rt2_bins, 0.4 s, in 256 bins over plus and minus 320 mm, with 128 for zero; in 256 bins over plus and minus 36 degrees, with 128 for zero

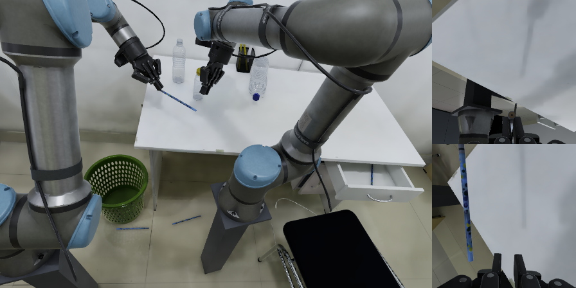R 371 -261 889, -27 36 -89, 51 -74 -45, 16. L 436 -107 870, -58 -49 -65, 64 -77 0, 6. Camera -332 0 1478, 58 -29 -76, -28 -95 15

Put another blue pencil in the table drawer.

0 122 142 131 136 131 141 209 128 128 128 128 128 128 255
